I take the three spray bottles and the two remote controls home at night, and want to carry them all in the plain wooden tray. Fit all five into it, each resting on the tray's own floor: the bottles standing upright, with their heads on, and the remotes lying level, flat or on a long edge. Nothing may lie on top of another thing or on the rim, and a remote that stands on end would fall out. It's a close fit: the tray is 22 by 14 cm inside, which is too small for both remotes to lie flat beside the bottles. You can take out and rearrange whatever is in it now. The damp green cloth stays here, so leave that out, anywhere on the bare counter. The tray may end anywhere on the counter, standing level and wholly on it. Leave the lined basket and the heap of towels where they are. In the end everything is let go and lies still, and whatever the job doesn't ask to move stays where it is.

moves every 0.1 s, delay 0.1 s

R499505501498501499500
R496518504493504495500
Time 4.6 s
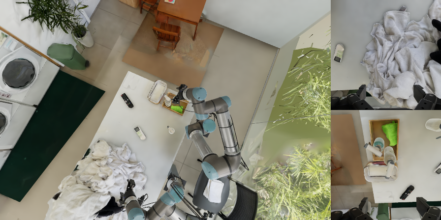C582 R518786322458588521455500411087 L431785163458588523452500412087

R492536508487508490500
R487557510482512483500
R482574510480515477500
R478585508480517472500
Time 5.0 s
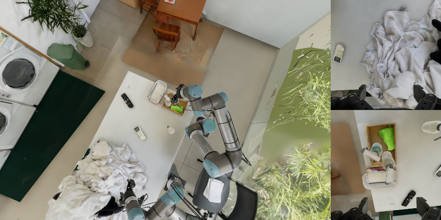C582 R517793324465593515449495414087 L431785163458588523452500412087

R477588504483517470500
R478581501487515471500
R482564499492511477500
R488543498496507484500
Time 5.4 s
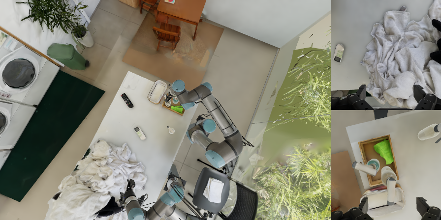C582 R512814325489599502437495423087 L431785163458588523452500412087

R493525499498504491500
R496513499499502495500
R498506500
R498502500
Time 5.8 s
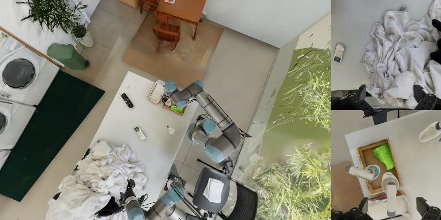C582 R510822325499600500433499426087 L431785163458588523452500412087

hold
hold
hold
hold
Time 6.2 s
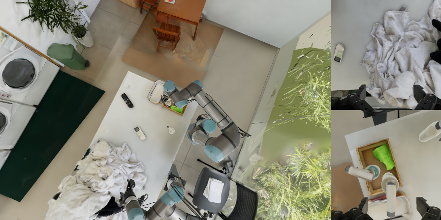C582 R509822325500600499433500426087 L431785163458588523452500412087

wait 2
R500505500500500500467
R500510500500501500467
R500516500500501500467
R500521499
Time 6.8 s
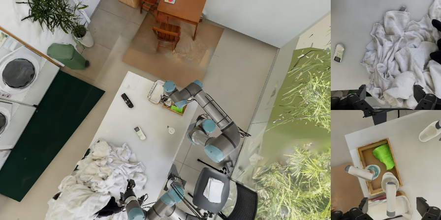C582 R509823325500600500433500426081 L431785163458588523452500412087

R500518499500501500480
R500519499500500500494
R500519499
R501520499
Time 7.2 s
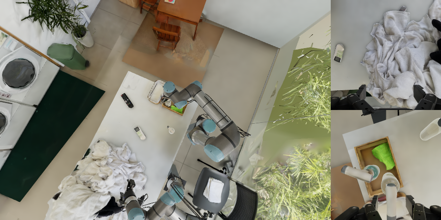C582 R509827325500600500432500426055 L431785163458588523452500412087

R501519499
R501518499
R501517500
R500516500
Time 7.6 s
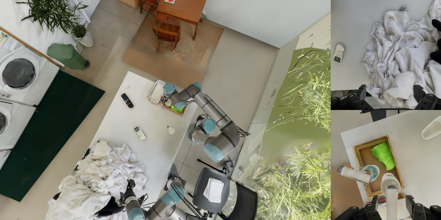C582 R509831325500600500432500426055 L431785163458588523452500412087

R500515500
R500513500
R501512500
R501511499
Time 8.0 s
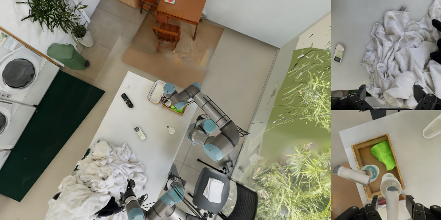C582 R509835325500600500432500426055 L431785163458588523452500412087

R501510499
R501509499
R500507500
R500505500
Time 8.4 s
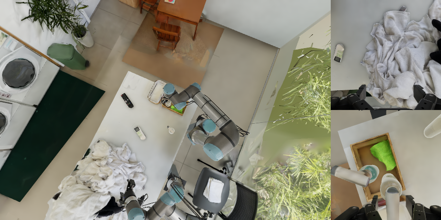C582 R509837325500600500432500426055 L431785163458588523452500412087

R500504500500500500460
R500503500500500500460
R501503499500500500460
R501502499
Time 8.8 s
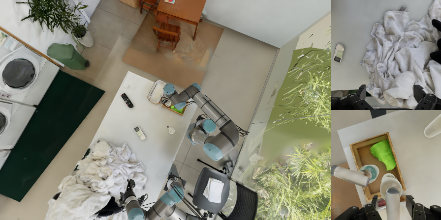C582 R509838325500600500432500426048 L431785163458588523452500412087

R501501499500500500460
R500500500500500500473
R500494500500500500476
R500488500500500500476
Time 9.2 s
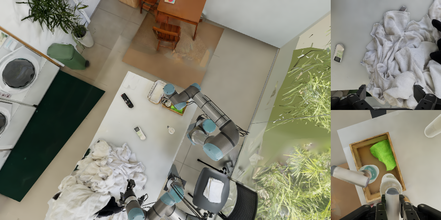C582 R509838325500600500432500426025 L431785163458588523452500412087

R500488500500500500476
R500488500
R500491500
R500494500
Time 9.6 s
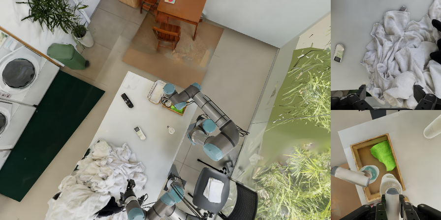C582 R509836324500600499432500426025 L431785163458588523452500412087

R500496501
R499496501
R499497501
R500498501
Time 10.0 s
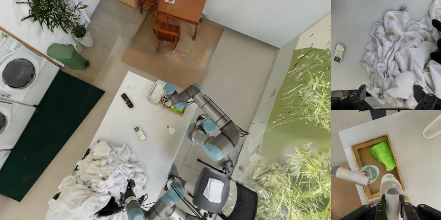C582 R509835324500600500432500426025 L431785163458588523452500412087

hold
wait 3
R502501506
R504501511
R506500516
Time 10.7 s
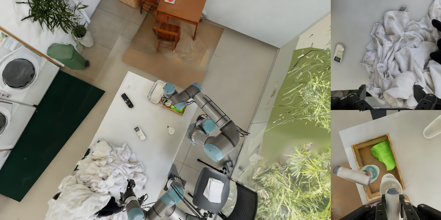C582 R509835325500600500432500426025 L431785163458588523452500412087

R507500520
R508500522
R507501519
R507502520
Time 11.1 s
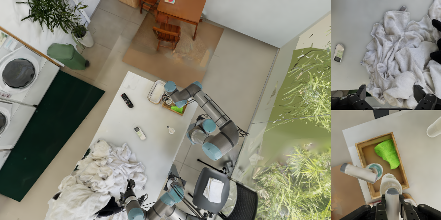C582 R511835329500600500432500426025 L431785163458588523452500412087

R508503520
R508504521
R508504522
R508504520
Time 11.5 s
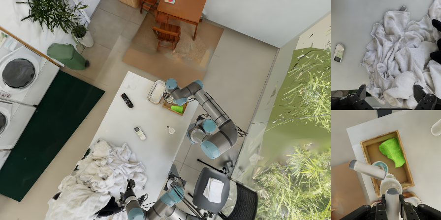C582 R513835334500600500432500426025 L431785163458588523452500412087

R506505515
R504506510
R502507506
R501507503
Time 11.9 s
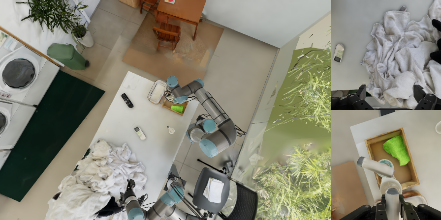C582 R515836338500600500432500426025 L431785163458588523452500412087

R500507501
R500506500
R500505499499500500520
R500504499499500500520
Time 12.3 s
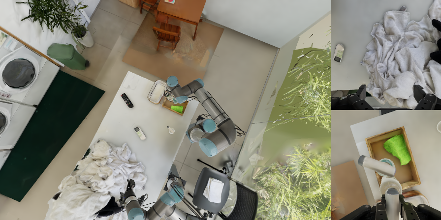C582 R515837338500600500432500426024 L431785163458588523452500412087

R500503499499500500520
R500503499499500500520
R500485499500501500513
R500467499
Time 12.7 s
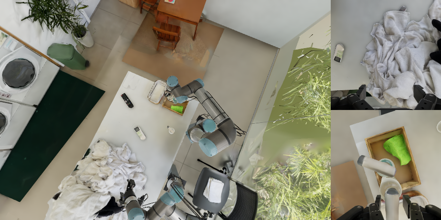C582 R515837338499600500432499426044 L431785163458588523452500412087

R500450500
R500437501
R500448500
R500462500
